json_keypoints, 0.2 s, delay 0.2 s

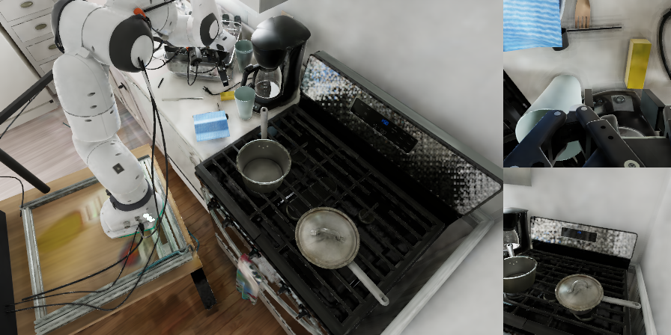R 494 306 152, 12 -10 -99, 29 95 -6, 51. Camera 132 -601 976, 26 48 -84, 88 -47 0
{"arm": {"points": [479.8, 318.2, 270.8, 483.5, 272.5, 154.3, 504.2, 340.4, 150.1]}}

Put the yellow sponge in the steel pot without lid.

{"arm": {"points": [495.8, 345.1, 236.6, 497.1, 304.6, 118.1, 523.0, 371.3, 117.2]}}
